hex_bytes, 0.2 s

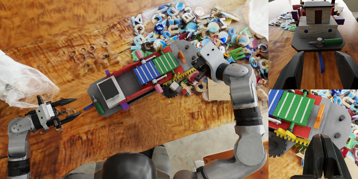R 187 702 246, -50 72 48, 70 1 72, 0. L -184 741 116, 89 21 41, 41 2 -91, 40. Camera 846, 0 97 23, 100 0 0

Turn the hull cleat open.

7FC81C81A7E27FA80CFFF800800800800800800829
